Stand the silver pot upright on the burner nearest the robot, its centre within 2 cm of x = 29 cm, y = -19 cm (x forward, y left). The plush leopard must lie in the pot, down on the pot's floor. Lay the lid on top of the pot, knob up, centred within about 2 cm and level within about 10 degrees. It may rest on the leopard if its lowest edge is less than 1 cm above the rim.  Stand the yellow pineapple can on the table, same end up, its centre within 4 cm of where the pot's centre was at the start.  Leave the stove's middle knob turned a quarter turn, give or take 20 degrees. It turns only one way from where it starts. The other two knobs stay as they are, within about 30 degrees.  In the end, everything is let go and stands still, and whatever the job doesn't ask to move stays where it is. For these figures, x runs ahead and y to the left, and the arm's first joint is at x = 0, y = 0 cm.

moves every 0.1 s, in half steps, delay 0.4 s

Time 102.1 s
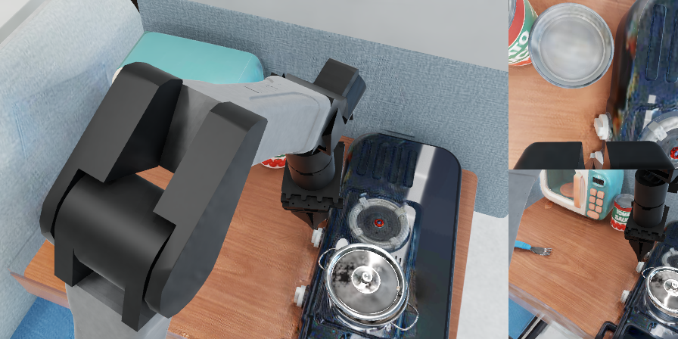C554 R523655337519596522597484481000

R489500478489496504500
R489500478489496504500
R489500478489498504500
R489500478489498504500
R489500478489498504500
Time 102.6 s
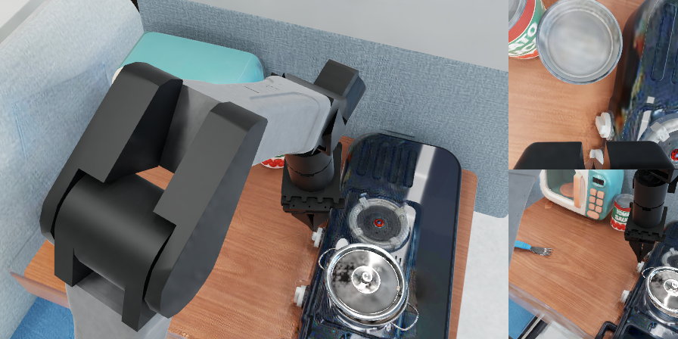C554 R523655337518596522598484486000

R489500478491500505500
R491500482491500505500
R495500493
R501500506
R506498513507500497500
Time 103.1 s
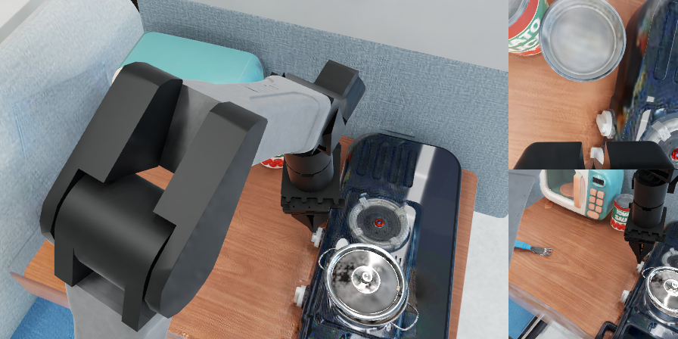C554 R522655335517597518598485487000

R507498517509500497500
R508498515509500497500
R508498515507500497500
R504498511507500497500
R503498509
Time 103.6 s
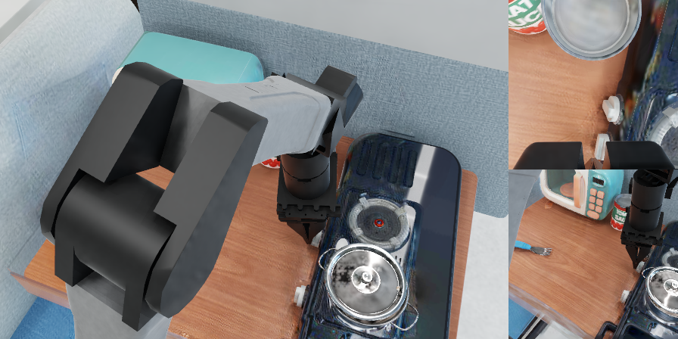C554 R520655332515598514598487488000

R499498504
hold
hold
hold
hold
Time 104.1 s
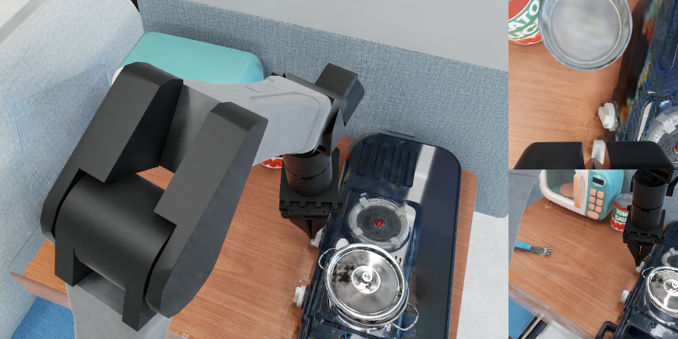C554 R522655334517597517598485488000

hold
R500496500
R500496500
R500496500
R500496500
R500496500
R493490503
R489484504
R474468508
R464454510
R462448524506494501540
R470446536512490502540
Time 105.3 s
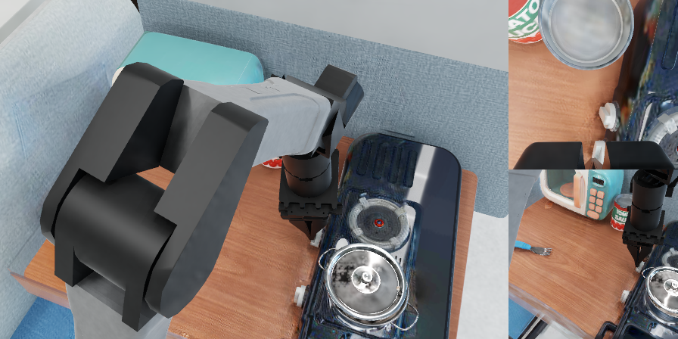C554 R521655334517597517598485488000

R492454545522482504540
R510462552530474505540
R521470558536466506528
R530474564539462507518
R538474567543460507500
